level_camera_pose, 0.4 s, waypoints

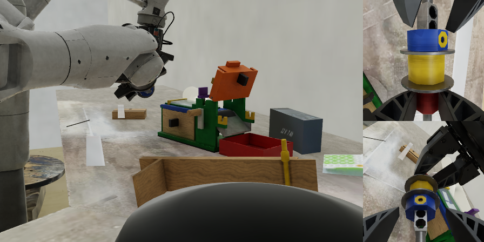R -91 106 995, -2 31 95, 78 -59 21, 55. L -110 112 1079, -16 99 -7, -94 -17 -28, 26. Camera 294, 0 19 98, 100 0 0
R477526499498531595578441521055 L472528520484599493406483472026

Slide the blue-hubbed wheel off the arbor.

R477529504498531595578441521054 L472528520484599493406483472009
